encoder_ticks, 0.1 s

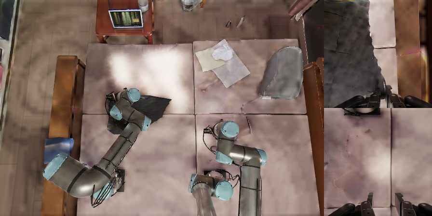R joints 80 -111 119 -97 -90 -10, 350 -296 253, 0 0 -100, 0 100 0, 40. L joints 59 -74 101 -98 -55 -32, 564 361 159, 6 64 -77, 7 77 64, 12. Camera 309 24 1387, 16 -1 -99, 0 -100 1
2955,781,3402,940,1020,1930,40,2720,1207,3199,937,1422,1684,12

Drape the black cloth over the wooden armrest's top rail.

2955,781,3402,940,1020,1930,40,2734,1195,3205,946,1437,1693,0
